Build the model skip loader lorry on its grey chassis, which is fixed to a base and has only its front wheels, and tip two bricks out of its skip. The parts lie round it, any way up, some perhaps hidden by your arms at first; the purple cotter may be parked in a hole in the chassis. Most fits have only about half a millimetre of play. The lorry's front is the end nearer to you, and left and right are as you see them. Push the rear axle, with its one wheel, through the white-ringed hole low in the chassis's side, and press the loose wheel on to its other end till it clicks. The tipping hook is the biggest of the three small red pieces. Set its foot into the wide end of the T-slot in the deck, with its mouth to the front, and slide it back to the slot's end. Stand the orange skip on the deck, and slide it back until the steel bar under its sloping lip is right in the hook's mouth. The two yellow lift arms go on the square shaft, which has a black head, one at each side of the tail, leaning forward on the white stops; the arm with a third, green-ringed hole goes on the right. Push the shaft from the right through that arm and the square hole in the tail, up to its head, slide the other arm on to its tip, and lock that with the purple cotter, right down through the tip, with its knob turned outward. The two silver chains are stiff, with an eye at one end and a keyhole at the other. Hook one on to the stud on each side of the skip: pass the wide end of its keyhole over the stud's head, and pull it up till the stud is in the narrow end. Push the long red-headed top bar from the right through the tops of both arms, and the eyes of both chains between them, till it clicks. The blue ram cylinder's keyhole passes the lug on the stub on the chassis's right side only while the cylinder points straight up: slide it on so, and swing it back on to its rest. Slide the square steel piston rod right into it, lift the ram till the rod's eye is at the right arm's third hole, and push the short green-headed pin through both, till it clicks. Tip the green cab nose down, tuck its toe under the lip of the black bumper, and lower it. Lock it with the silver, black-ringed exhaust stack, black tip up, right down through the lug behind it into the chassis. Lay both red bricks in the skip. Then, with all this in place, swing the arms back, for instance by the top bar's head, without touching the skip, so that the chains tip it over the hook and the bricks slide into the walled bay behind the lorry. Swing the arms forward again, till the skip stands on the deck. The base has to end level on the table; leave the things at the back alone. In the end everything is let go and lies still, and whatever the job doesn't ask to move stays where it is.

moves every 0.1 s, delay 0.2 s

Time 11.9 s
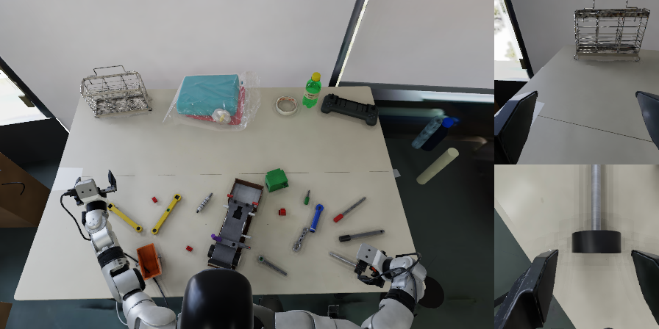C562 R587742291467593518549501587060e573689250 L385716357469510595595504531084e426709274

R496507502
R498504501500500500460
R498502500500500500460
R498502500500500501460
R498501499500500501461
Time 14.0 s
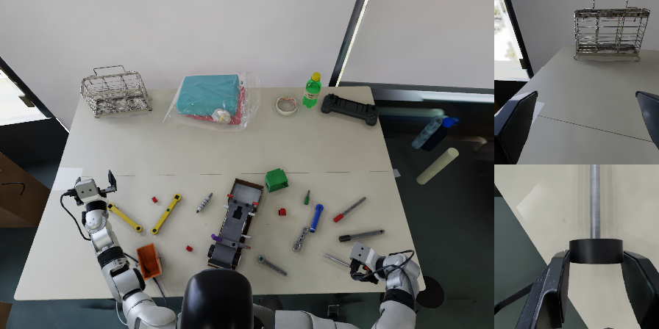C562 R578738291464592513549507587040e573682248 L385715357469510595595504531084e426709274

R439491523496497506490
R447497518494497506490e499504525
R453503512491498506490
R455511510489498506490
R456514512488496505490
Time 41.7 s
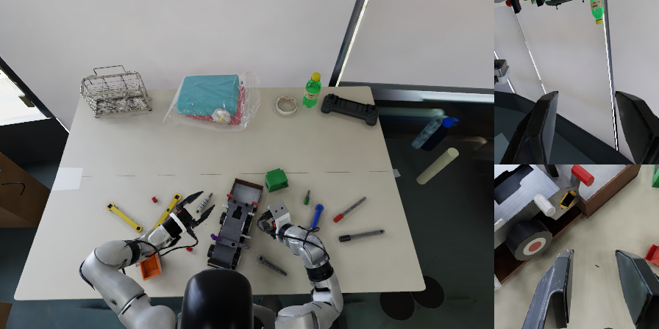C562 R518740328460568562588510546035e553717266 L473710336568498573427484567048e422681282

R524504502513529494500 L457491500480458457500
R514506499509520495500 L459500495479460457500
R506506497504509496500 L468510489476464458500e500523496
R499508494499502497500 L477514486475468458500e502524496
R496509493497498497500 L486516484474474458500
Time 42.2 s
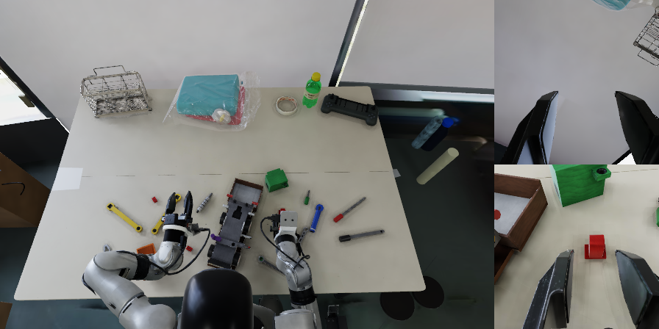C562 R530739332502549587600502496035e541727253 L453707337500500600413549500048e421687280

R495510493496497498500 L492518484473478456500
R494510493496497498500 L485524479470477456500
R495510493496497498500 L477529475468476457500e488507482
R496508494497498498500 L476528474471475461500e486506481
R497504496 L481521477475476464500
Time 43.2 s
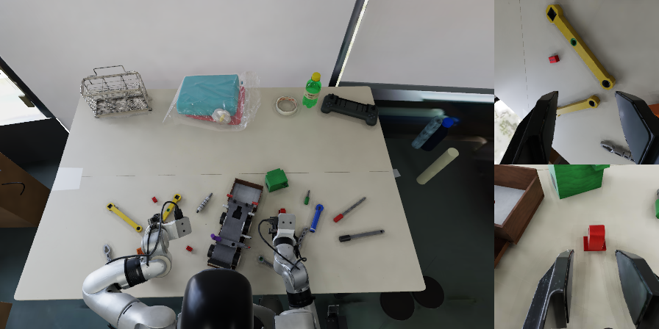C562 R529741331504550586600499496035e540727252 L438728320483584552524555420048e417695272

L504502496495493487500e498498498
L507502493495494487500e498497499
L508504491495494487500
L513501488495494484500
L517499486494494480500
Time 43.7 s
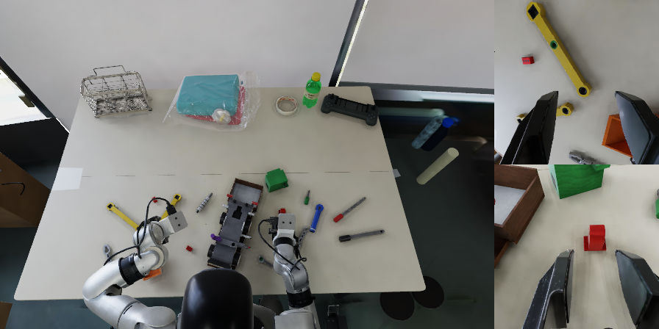C562 R529741331504550586600499496035e540727251 L439730317496591541544539419048e417697270

L522495482492493471500
L526492481491491465500
L523485486492490454500
L519481490492489446500
L511472498498492441500
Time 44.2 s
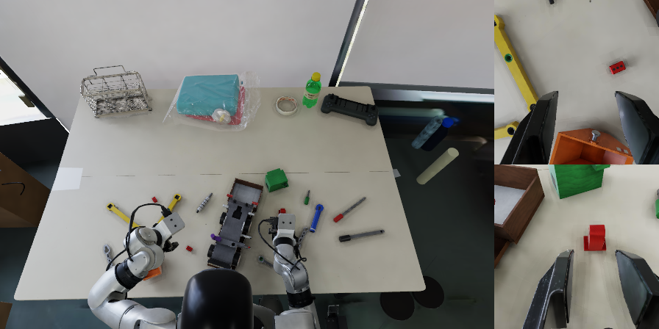C562 R529741331504550586600499496035e540727251 L449731310530590530563505422048e419704267

L505464504505493439500
L496463507513496444500
L489466506518498450500
L486476505519500463500
L487484503517501472500
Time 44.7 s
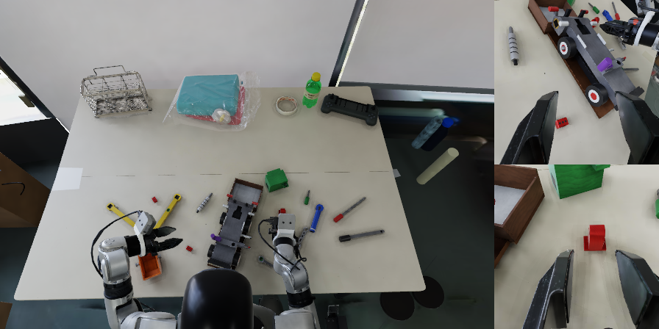C562 R529741331504550586600499496035e540727251 L454719311586534538551452428048e425717257

L492492501511502486500
L497496498506501494500
L501499497
L502500496
L502501497
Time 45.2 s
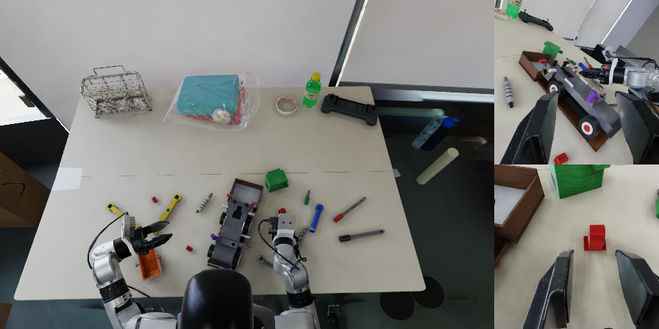C562 R529741331504550586600499496035e540727251 L449714313591498542536453420048e428720255

L502501497
L502500497
L501499498
hold
hold
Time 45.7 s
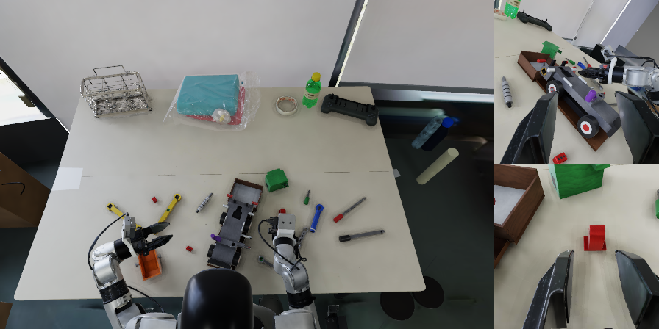C562 R529741331504550586600499496035e540727252 L450714312591498541536453419048e428720254

hold
R502504507500499500500
R503507513
R504509516500498499500
R503508513
R503507511
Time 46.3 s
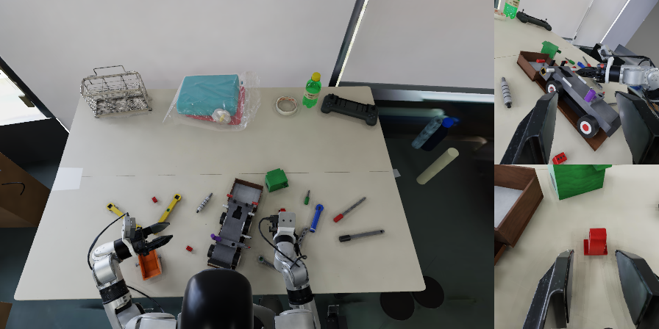C562 R529743333503550586600500497035e541727253 L450714312591498541536454419048e427720254

R502504508
R502503508
R502502508
R502503509
R502503509
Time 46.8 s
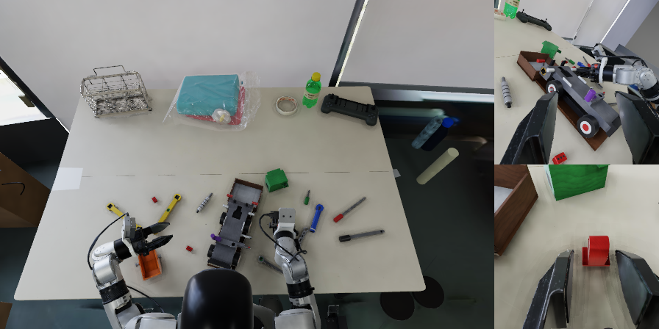C562 R530746337502551586600499498035e541726256 L450714312591498541536454419048e427720254

R502502506
R501500504501500500466
R501498502501500500466
R501499502501500500481
R501499502501500499487
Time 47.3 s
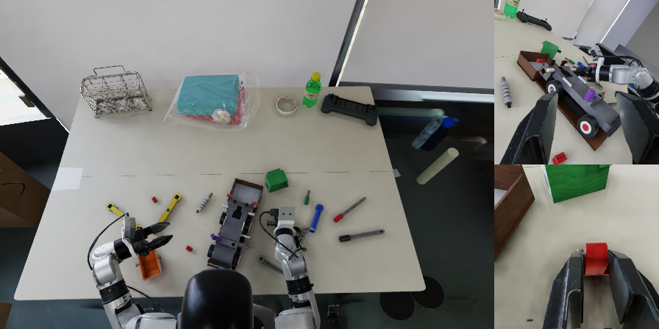C562 R530747339502551586600499498017e541726258 L450714312591498541536453419048e427720254

R501499502501500499487
R501499501500500500487
hold
hold
hold
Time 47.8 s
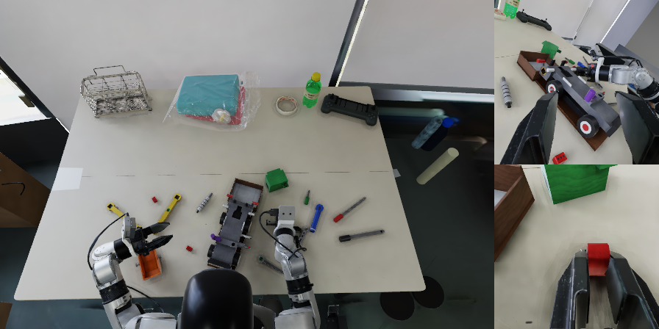C562 R530747339503550586600499498014e541726258 L450714312591498541536453419048e427720254

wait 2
R499488500500499500490
R499477500
R494476494500484500490
R489483487500470500490
R484491482499458500490
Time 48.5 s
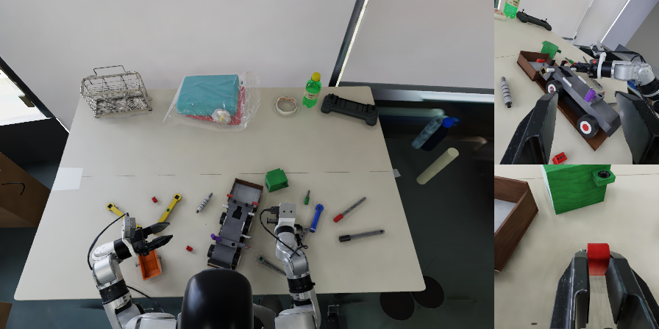C562 R530742340500550587600498501014e543725259 L450714312591498541536453419048e427720254

R477495480499453503490
R477497480499450503490
R479499478499450503490
R483499479500450501490
R485499478500450501490
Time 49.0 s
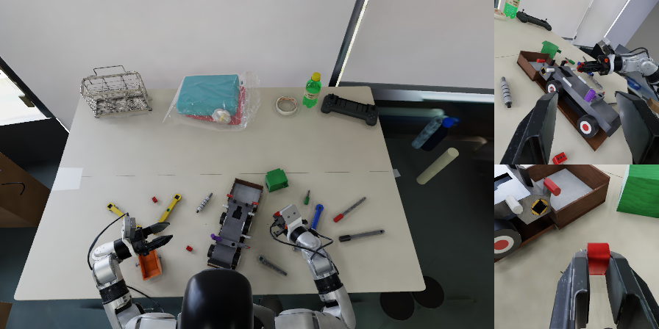C562 R524738331446551567578500563014e559714259 L450714312591498541536453419048e427720254

R488502477500450500490
R490505476499451499490
R496514482499466498490
R500523488499480499490
R504524494499492499490
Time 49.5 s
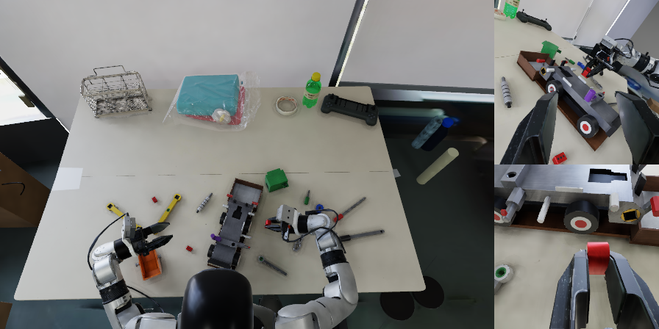C562 R516737322414549511512500599014e560708271 L450714312591498541536453419048e427720254

R504519500
R504510501
R503504502
R502500502
R502499502
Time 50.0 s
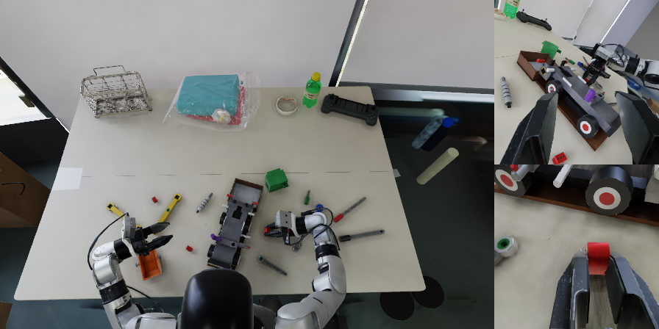C562 R516745319414550499499501600014e555710276 L450714312591498541536453419048e427720254

R501498502
R501498502
R501498502
R501499502
R501499502
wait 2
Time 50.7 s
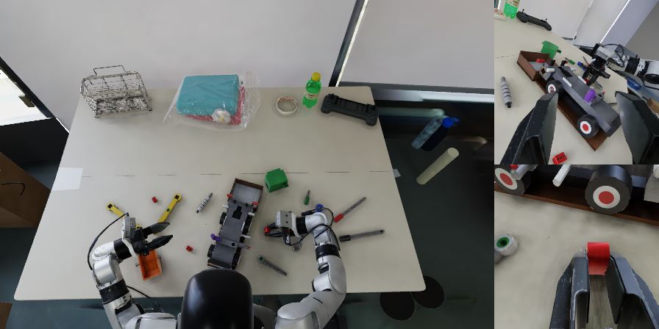C562 R517745320414550499499501600014e555710276 L450714312591498541536453419048e427720254

hold
R501502500
R502505501502501500490
R501505500
R500504499
R500503498
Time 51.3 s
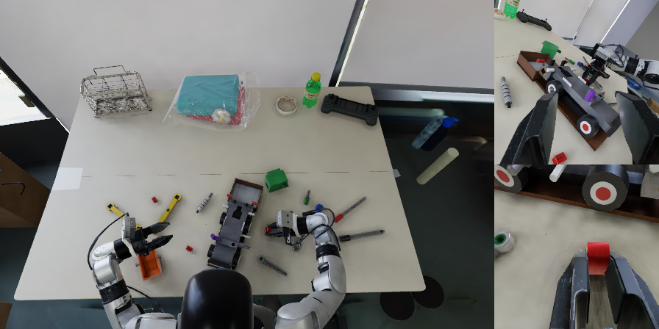C562 R517745320413550501500500600014e554710276 L450714312591498541536453419048e427720254

R500503498
R500503498
R500503499
R500502499
hold
hold
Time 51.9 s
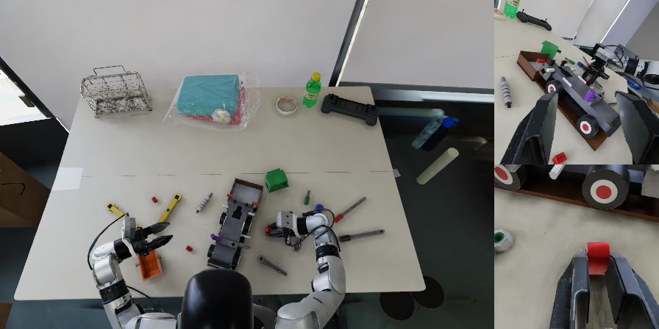C562 R517746320413550501501499600014e554710276 L450714312591498541536453419048e427720254

hold
R500500500500500500514
R500500500500500500513
R500500500500500500510
hold
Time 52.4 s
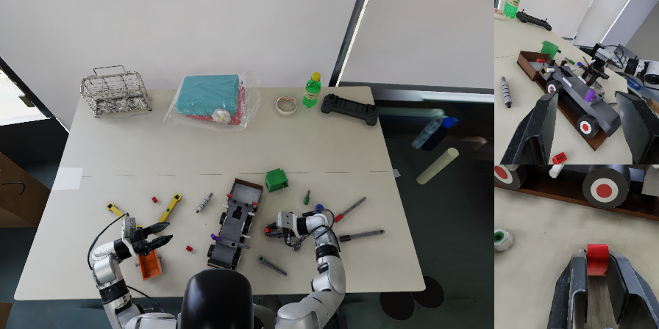C562 R517746320414550501501499600020e554710276 L450714312591498541536453419048e427720254

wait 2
R509495499
R519489499
R518486499499500492500
R512486500499501484500
R501489500499500477508
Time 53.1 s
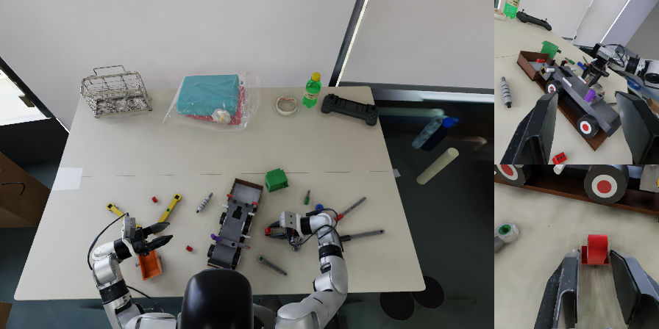C562 R521744320415552501500499600026e556709276 L450714312591498541536453419048e427720254

R495495498498499475508e513477501
R494497499498500475505e508478507
R495497500498500476500
R495499499498501477500
R498498501499502476500
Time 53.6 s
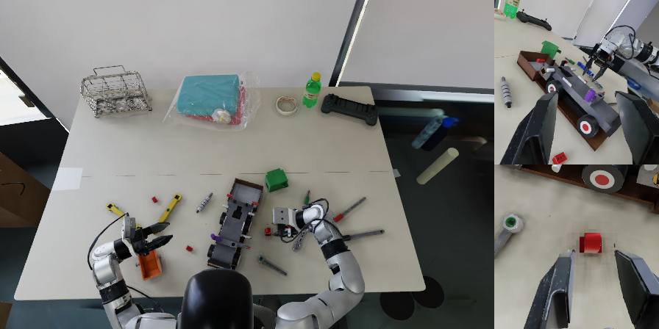C562 R521740320437577500499499600034e562700276 L450714312591498541536453419048e427720254

R499497501499502474500
R499497501499502473500
R499497499499501471500
R500497500499502469500
R500496501499502467500
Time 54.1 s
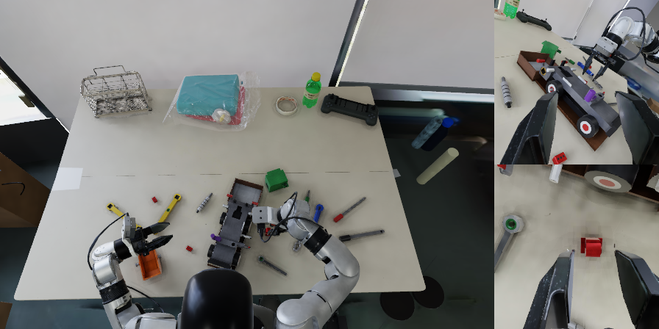C562 R518738320469595499498500600034e557693285 L450714312591498541536453419048e427720254

R501496501499503466500e458470532
R504497501500504469500e458471525
R507499499498505472500
R508501500499505483500
R506499502500504492500
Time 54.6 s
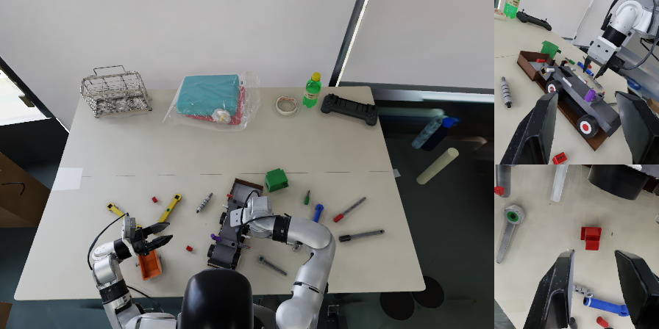C562 R515735320515599500496501600034e542683297 L450714312591498541536453419048e427720254

R504498503501503498500
R501497504
R500497504
R500497504
R499497504
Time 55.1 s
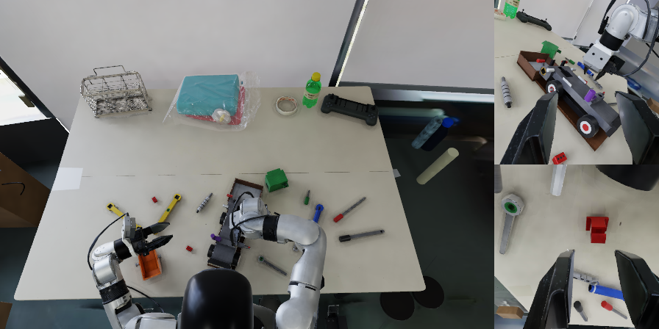C562 R517736319526596498498503600034e536681298 L450714312591498541536453419048e427720254

R499498503
R499499502
hold
hold
hold
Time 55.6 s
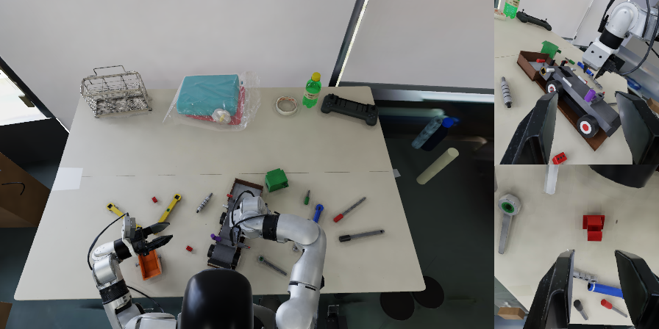C562 R517735320526597499500502600034e536681299 L450714312591498541536453419048e427720254

hold
R502508500
R504514500
R505517500
R504514501
R502511501
R502508501e499499500
R502508500e499498501
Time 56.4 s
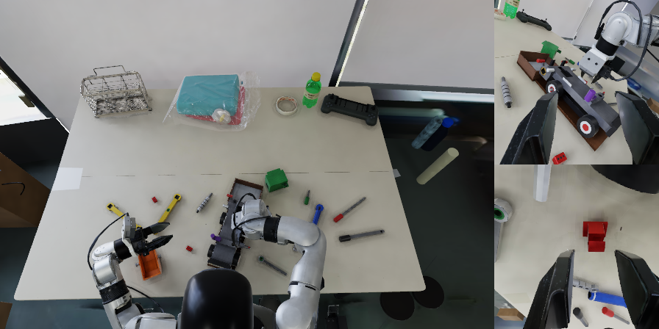C562 R518740320526597498500502600034e537684298 L450714312591498541536453419048e427720254

R503509496
R504510497
R504511497
R503508497
R501505498499501500466
